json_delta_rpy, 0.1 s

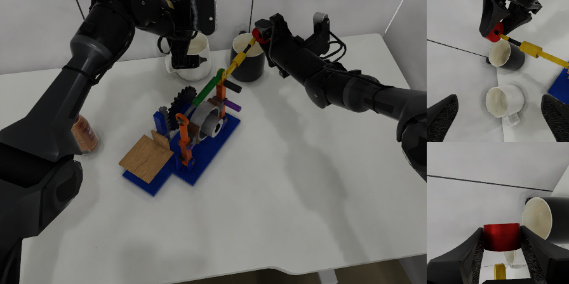R 591 -143 168, 91 34 -25, -16 -27 -95, 42. L 541 -2 227, 51 -47 -72, -80 5 -60, 99. Camera 24 15 687, 50 -4 -86, -8 -100 0

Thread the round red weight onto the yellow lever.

{"right": {"position": {"x": -1.8, "y": 2.5, "z": 0.0}, "rotation": {"roll": 0.3, "pitch": -0.1, "yaw": 0.1}, "grip": 0.00}}
